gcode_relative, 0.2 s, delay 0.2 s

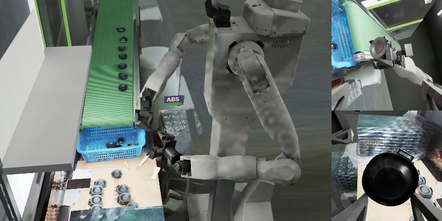R 470 -11 305, 17 95 -28, 98 -15 10, 54. L 389 151 343, 50 -86 3, -23 -10 97, 89. Base. Head -6 61. Camera 435 1464 1418, -5 -82 -56, -100 6 0

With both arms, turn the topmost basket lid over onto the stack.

T1 G91 G1 X-14.4 Y13.3 Z8.4 A5.6 B-3.4 C3.8 S48.4
T2 G91 G1 X-1.4 Y-13.8 Z-12.6 A-5.5 B0.8 C-2.9 S83.6
